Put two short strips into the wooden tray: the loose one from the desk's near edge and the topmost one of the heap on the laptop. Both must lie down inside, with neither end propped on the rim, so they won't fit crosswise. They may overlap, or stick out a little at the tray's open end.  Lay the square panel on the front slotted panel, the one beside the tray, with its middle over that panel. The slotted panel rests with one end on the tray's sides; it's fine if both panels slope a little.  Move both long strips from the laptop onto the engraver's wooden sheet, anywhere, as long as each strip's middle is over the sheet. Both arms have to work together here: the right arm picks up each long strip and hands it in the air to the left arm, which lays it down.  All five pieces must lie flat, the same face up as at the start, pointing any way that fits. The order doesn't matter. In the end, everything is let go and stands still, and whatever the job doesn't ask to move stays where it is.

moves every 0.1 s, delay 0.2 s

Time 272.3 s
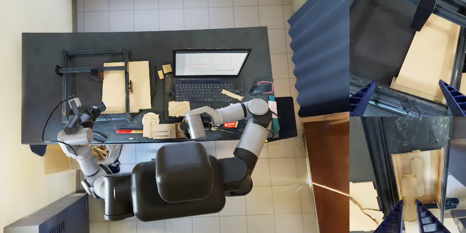C585 R515798259500600501504501400023e582719270 L386774286490582556587480544104e403750196

R502534492 L487502489495490496500e484486496
R501519495 L484502487494489495500e479482494
R500506497 L481505481491487495500
R499501499 L480505481491485494500
R499501499 L480503483492485494500e483482500
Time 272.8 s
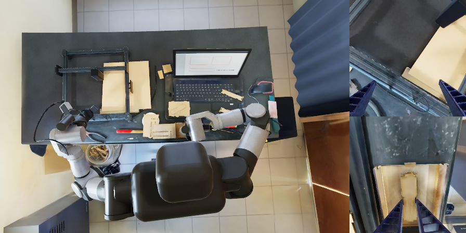C585 R516807257500600500504500400023e584724267 L379776278487589544575480563104e396744195

L480503483491485494500e480477498
L479505481490486494500
L481505481491486493500
L481504482492485494500e486480500
L480503483492485494500e484476499
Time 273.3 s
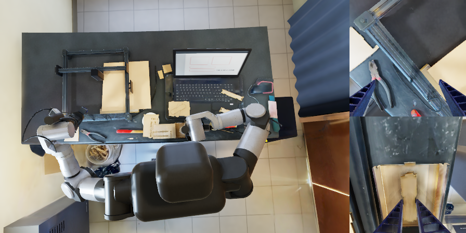C585 R515808257500600500505500400023e584724267 L368778268489596524550484585104e388735197

L479505481490485494500
L482505483491486494500
L486503487494489495500e490481501
L489502489495491496500e489479498
L492502491496495498500
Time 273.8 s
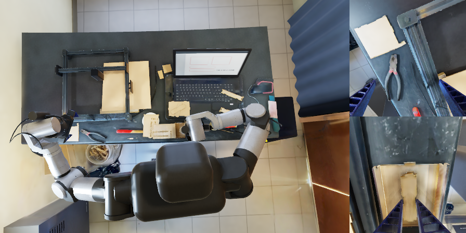C585 R515808257500600500505500400023e584724267 L360779261495599510528492596104e384728198

L495503494497496498500
L494501494497495498500e493485499
L494501494497495498500e492480497
L493502493497496499500
L495502494497496499500
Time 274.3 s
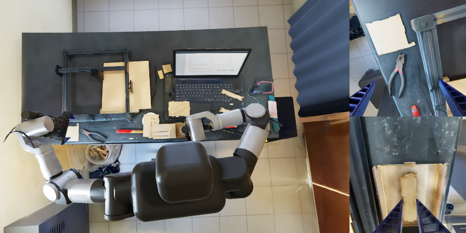C585 R515808257500600500505500400023e584724267 L356780257498600503518497598104e380719198

L496501496498496499500
L496501496498497498500e494482499
L496501496498497498500e493478498
L495501495
L499501497
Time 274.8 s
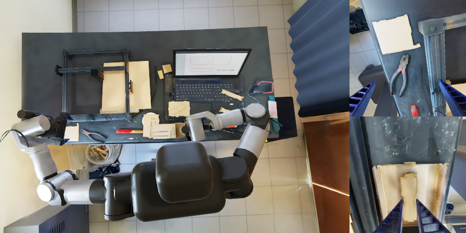C585 R515808257500600500505500400023e584724267 L354780256501600500513499599104e378715198

hold
hold
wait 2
R500500500500500500514 L498501499500508500500
R500500500500500500509 L495503497500517500500
R501485500500500500506 L494504496500518500500
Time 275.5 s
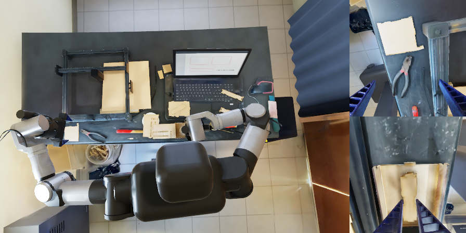C585 R515808257500600500505500400024e584723267 L354780255501600500518500598104e378712198

R502471501 L495504496500517500500e497486497
R510470513502502500500 L496504495500515500500e497485497
R519477521501504500500 L494504493499513501500
R522481522501504500500 L496504495499512500500
R522486523501505501508e524485489 L496503497499512500500
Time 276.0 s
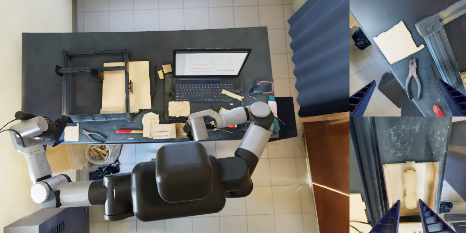C585 R520798260500600499502499400031e588718267 L351782253500600500548499588104e377708197

R524492523501505501508e525488486 L497502498500512500500
R527495525501506500505 L497502498500511500500e499493499
R516496515500504499500 L498502498500506500500e499492499
R516496516500504500500 L497503497499507501500
R522495521500504500500 L497503496499511500500
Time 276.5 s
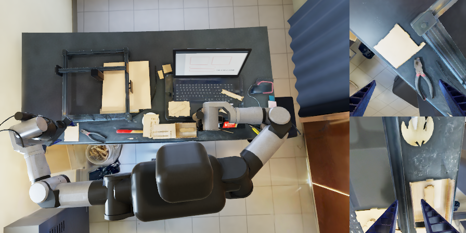C585 R531793270500600500495500400039e600709262 L350783252501600500563499577104e376707197

R529495527501506499500 L497502497500512500500
R516497516501504500500 L498501499500507500500
R519497514501504500500 L498502499500507500500
R525497518500504500500 L497503498500510500500
R531497523500506499500 L497504497500511500500
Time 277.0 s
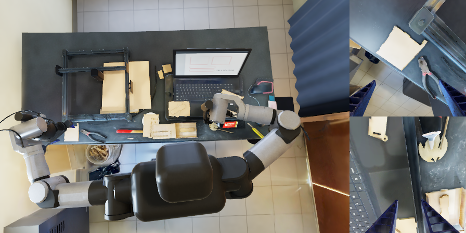C585 R543792280500600500489500401039e606703257 L349784251500600500578500563104e376706197

R518498514500504500500 L498503497500507500500
R520499513501504500500e508497490 L498503498499507500500
R527499515500505500500e510496487 L498503498500511500500
R534499518500506500500 L498503498500512500500
R520499512501504500500 L499502498500506500500
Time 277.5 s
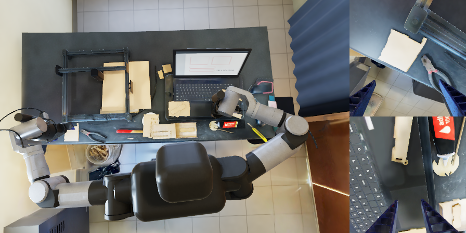C585 R554792287500600500482500402039e610700253 L347785250500600500587500549104e376706197

R521500511501504500500 L499502499500506500500
R526500515500504500500 L498503498500511500500
R535499518500506499500 L498504498500512500500
R520499512501504500500 L498503497499507500500
R521499512501504500500 L498503497499507501500
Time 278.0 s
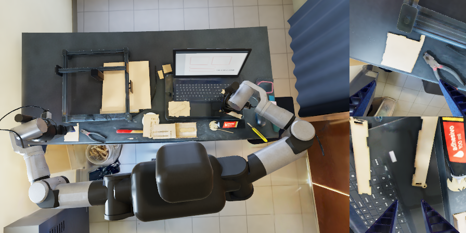C585 R567792294500600500476500403039e613697249 L346786250501600501595499532104e376706197

R526499515500504500500 L498503498500511501500
R535499518500506499500 L499503498500512500500
R521499511501504500500 L499502499500507500500
R521499511501504500500 L498503499500506500500
R526500515500505500500 L497504498499510500500
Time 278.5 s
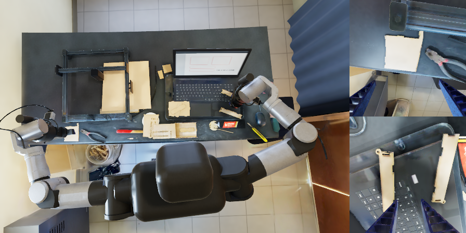C585 R579792300500600500469500405039e614696248 L346787249500600500599500517104e376706196

R531500517500506499500 L498505497499511500500
R519499510500503500500 L499504499500507500500
R507498505 L498512497
R501499501 L497518497
R499499500 L498518497
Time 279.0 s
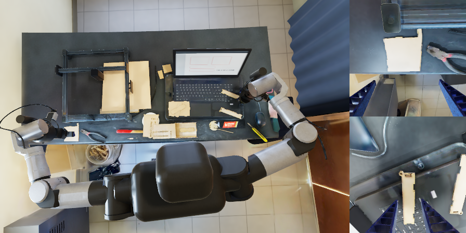C585 R590793306500600500464500407039e614696247 L344790249500600500600500503104e377707197

R499499501 L498513499
R499498501 L499511498
R498498501 L499510498
L499508499
L499507499
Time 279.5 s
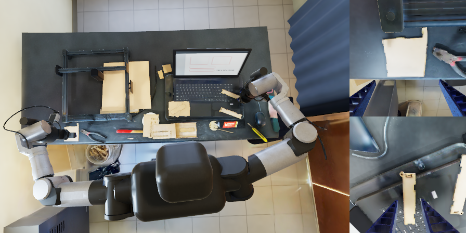C585 R589793306500600500464500407039e614696247 L343797247500600500600500503104e377711197

L499507499
L500507499
L500507499
L500504499
hold
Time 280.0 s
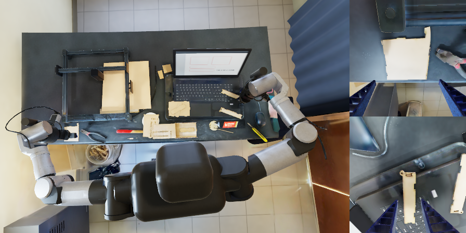C585 R589792306500600500464500407039e614696248 L343800247500600500600500503104e378713198

hold
hold
L500503501
L499506501
L500506501
L500505501
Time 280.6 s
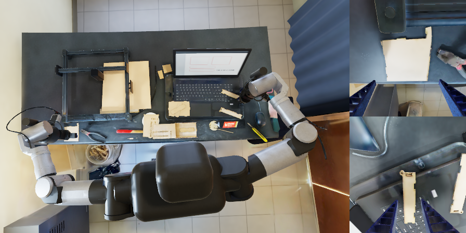C585 R589792306500600500464500407039e614696248 L343801247500600500600500503104e378714199

L500506502
L500506502
L500506501
L500506501
L500505501
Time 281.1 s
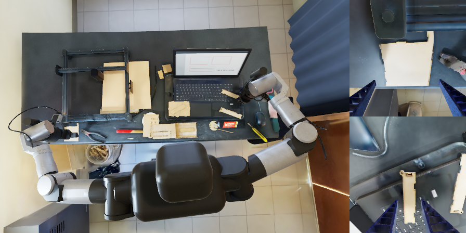C585 R589792306500600500464500407039e614696248 L342804248500600500600500503104e379716200

L500505502
L500506501
L500506501
L500506501
L500506501
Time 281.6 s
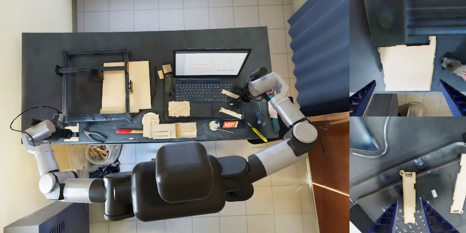C585 R589792306500600500464500407039e614696248 L342807248500600500600500503104e379717201

L500505500
L500504500
L500504500
L501504500
L501503500
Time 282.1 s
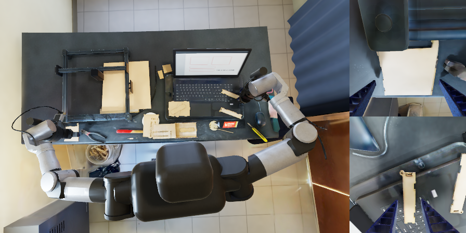C585 R589792306500600500464500407039e614696248 L342809249500600500600500503104e380718202

L500503500
L500503500
L501503500
L500504500
L500500500
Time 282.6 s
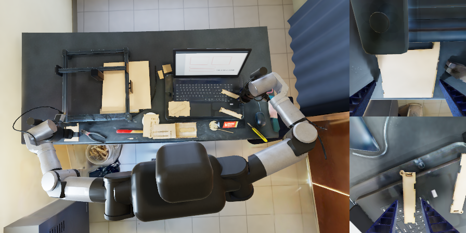C585 R589792306500600500464500407039e614696248 L342810248500600500600500503104e380719203

L500500500
hold
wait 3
L500501500500500500460
L500501500500500500460
L500501500500500500460
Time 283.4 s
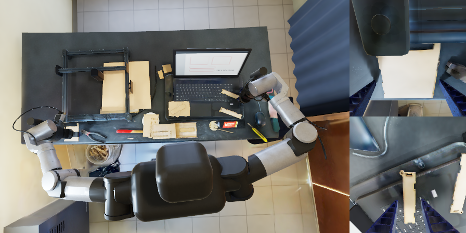C585 R589792306500600500464500407039e614696248 L342810249500600500600500503089e380719203

L500501499500500500460
L500501499500500500460
L500501499500500500460
L500494499
L500488499
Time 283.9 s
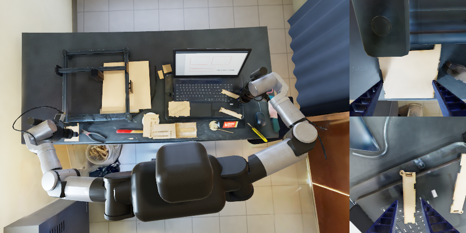C585 R589792306500600500464500407039e614696248 L342810249500600500600500503082e380718203

L500486501
L500488502
L500493501
L500496501
L501498501
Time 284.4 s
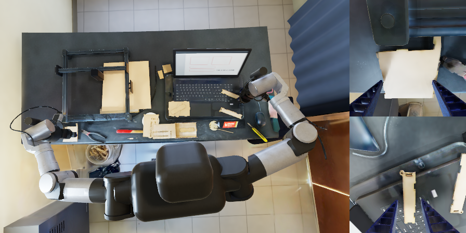C585 R589792306500600500464500407039e614696248 L342805248500600500600500503082e379717202

L500498501
L500498501
L500498501
hold
hold
hold
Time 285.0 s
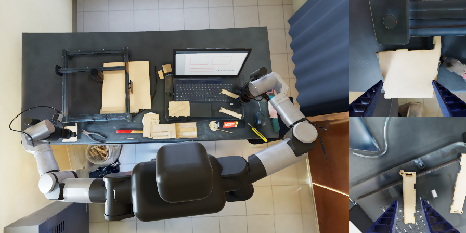C585 R589792306500600500464500407039e614697248 L342805249500600500600500503082e378715200

R501508500 L496490490
R501516500 L492480480
R500519499 L495472480
R501516499 L502468486
R501515499 L503467489
R501510499 L501480492
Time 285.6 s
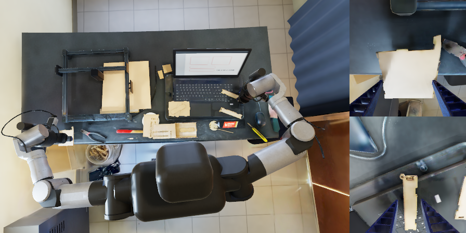C585 R589798306500600501464500407039e613699248 L341794242500600500600500504082e377709194

R500507499 L514488496500495500490
R500506500 L528488498500490500490
R500506499 L526488499499493500490
R501505498 L527495500499493500490
R500504499 L532500502500490500490
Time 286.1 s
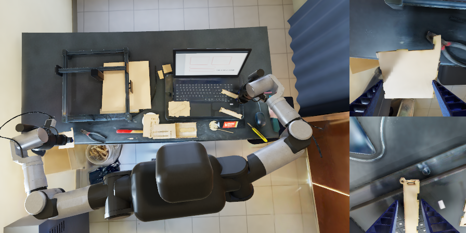C585 R589801306500600500464500407039e612701249 L349785240500600500599500514082e377701187

R500504499 L536502503500490500490
R500503499 L523502502500495500490
R500503499500499500461 L523502502500495500490e502508495
R500503499500499500461 L530502502500490500490e502510495
R500502499500499500473 L537501505501490499490
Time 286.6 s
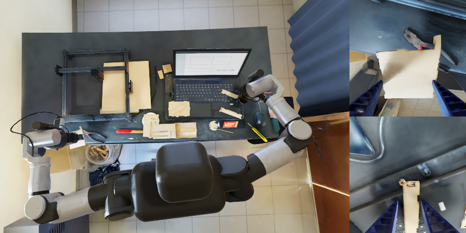C585 R590801306500600501464501407028e612701249 L363785241499600499595501531082e377701183

R500502499500499500473 L523501503501494500490
R500502499500500500473 L523502502500495500490
R500502498 L531502503500490500490
R500502498 L536502504500490500490
R500502499 L523502502500495500490
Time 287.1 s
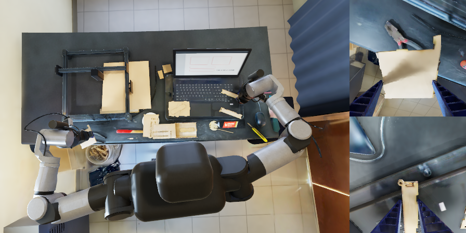C585 R590801306500600501464501407028e612701249 L379786243500600500588500547082e378704183

R500498499 L524501502500495500490
R500493498 L531502503500490500490
R500489499 L536502504500491499490
R500491501 L523501502500495499490
R500485502 L524501502500494500490
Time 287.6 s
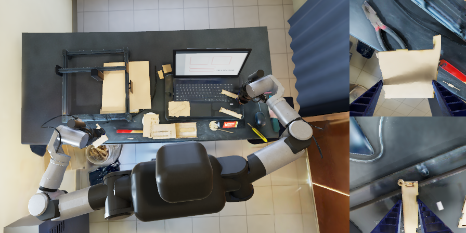C585 R590800306500600500464500407028e613700248 L394786245500600500579500561082e377706186

R500477501 L531502503500490500490
R500472503 L537502504501491500490
R499482501 L524502503500495500490
R500493501 L525501503500495499490
L531502504500490500490
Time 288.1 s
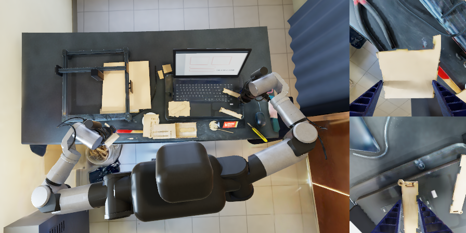C585 R590791306500600501464501407028e614696247 L408787246500600500570500572082e378710192

L537502504500490500490e502511523
L525501503501495499490e500500517
L523500503501495500490
L530501503500490500490
L538502505500491499490
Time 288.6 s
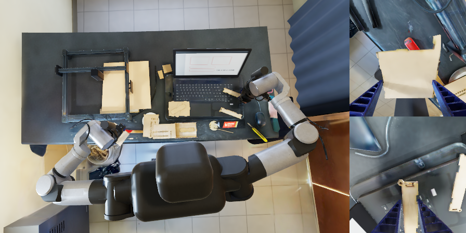C585 R590791306500600501464500407028e614695247 L422788247499600500556501583082e379715201

L524501503500495500490e503502522
L525501503501495500490e503497524
L530501504500491500490
L537501503500491499490
L523501503501494500490
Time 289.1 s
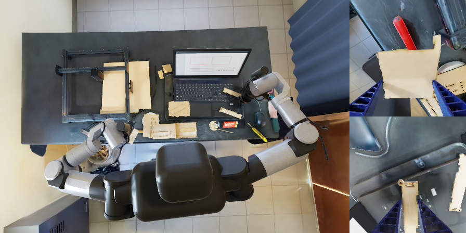C585 R590790306500600501464501407028e614695247 L440788249500600500539501592082e384722215

L524501502500495500490e510501524
L532501504500491500490e515503532
L537501505500490499490
L523502503500494500490
L522502503500494500490
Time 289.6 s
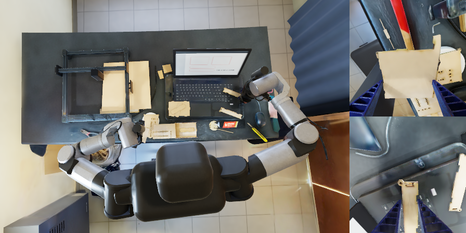C585 R590790306500600501464501407028e614695247 L454789251500600500525500597082e392728227

L530502503500490500490e521501529
L536502504500490500490e525498533
L523501503500495500490
L522505503500493500490
L528508504500488501490e525503520
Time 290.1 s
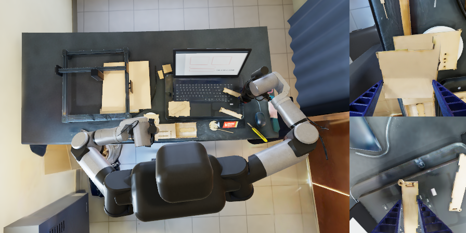C585 R590790306500600501464501407028e614695247 L467789252501600500511500599082e403731239

L530508502500489500490e525498522
L518513503501495500490
L509518501
L505517499
L505513499e501489509
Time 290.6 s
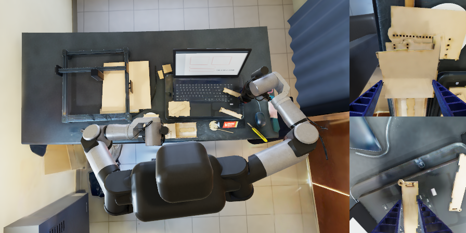C585 R590790306500600501464501407028e614695247 L478796254500600501496499600082e411732246

L504511500e500484512
L500509502
L501507500
L502506501
L503507500e502493506
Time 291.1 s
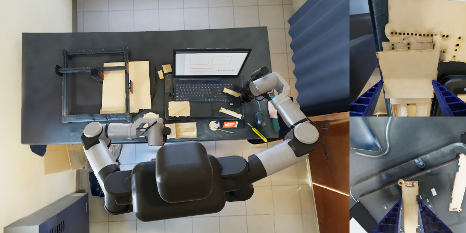C585 R590790306500600501464501407028e614695247 L479800254500600501496499600082e412730247

L503507500e502491507
L500505501
L500504500
L501502501
hold
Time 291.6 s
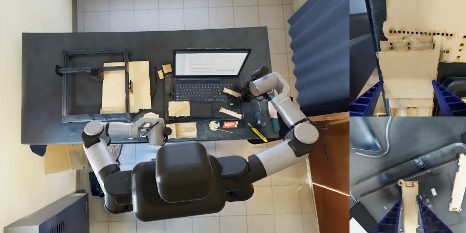C585 R590790306500600501464501407028e614695247 L480802254500600500497500600082e412729249

hold
hold
R487497497500495501490 L501501500500500500517
R473494494500490501490 L500500500500500500517
R466493494500487501490 L500490500500500500514
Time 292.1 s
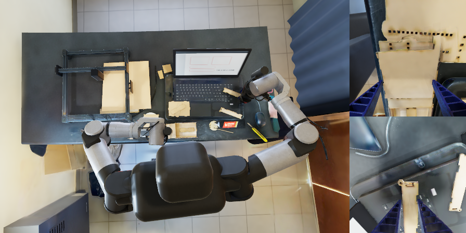C585 R588790305499600500467500406028e614695248 L480803254500600500496500600083e412728249

R463494494500487502490 L501481500
R467496494500488502490 L501479502e500482510
R467497494500488502490 L505477510501498498500e500480512
R465498494500487502490 L510475517501496496500
R467498494500488502490 L512476519501496496500
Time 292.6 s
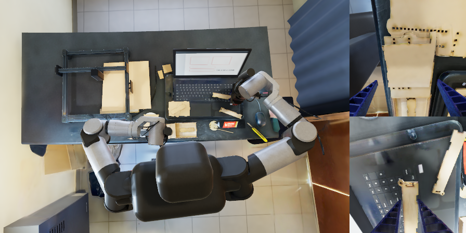C585 R571787302497600500488500401028e612696250 L481795255501600500495500600097e413724252

R468499494500489502490 L515485523501495495460
R466501494500488502490 L520492528502493494460
R467501493500488502490 L520494527501493493464
R467501493500488501490 L520494528501493493483
R466501493500488501490e486517513 L520494529501492493494
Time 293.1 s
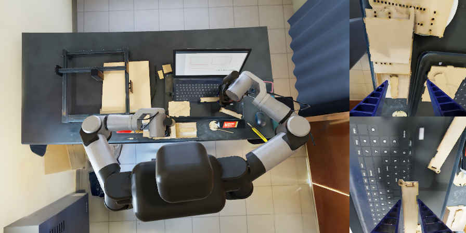C585 R554786299493600500510500400028e607700256 L490787267511599502485499599053e415721255

R467500493499488502490e486517513 L520494527501493494500
R467499492499492502490 L520494527502494494500
R466499492500496501490 L520494528502493493500
R468499491500496500490 L518495526501493494500
R481500494 L511497517501496497500
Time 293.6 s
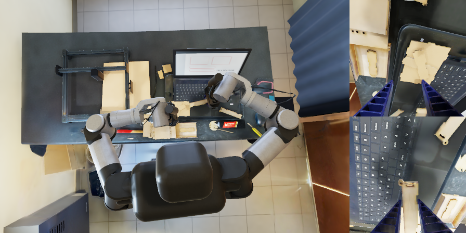C585 R537785296491600498526500403028e601706262 L501785281523597507473500596047e419721257

R484500495 L504498507
R484500494 L501499502
R483500494
R488501495
R490501495
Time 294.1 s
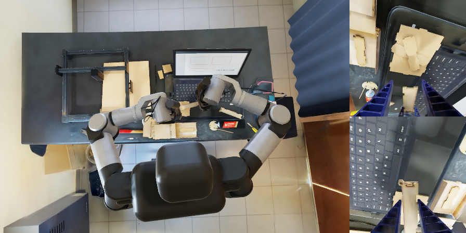C585 R527785293492600498528500404028e595708267 L503784285525597508470500595047e421722257

R491500496
R492500497
R494501497
R494501497
R494501497
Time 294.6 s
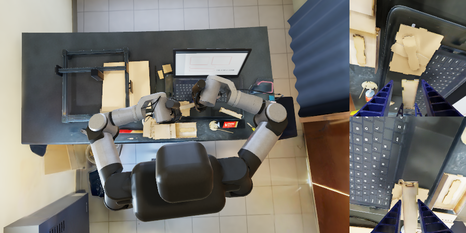C585 R523784292492600498528500404028e592709268 L503784285525596508470500595047e422722257

R494501498
R497501498 L500500500500500500460
R499501499 L500500500500500500460
R500502499 L500500500500500500468
L500500498499500499475
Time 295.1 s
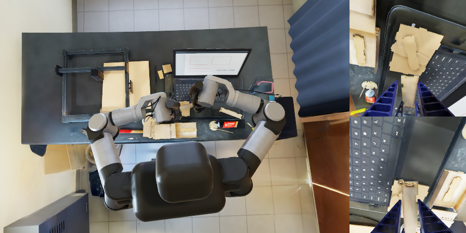C585 R522784291492600497528500404028e591710269 L503784285525596509469499595025e421722257

L500500498499500499475
L500500499499500500475
hold
hold
hold
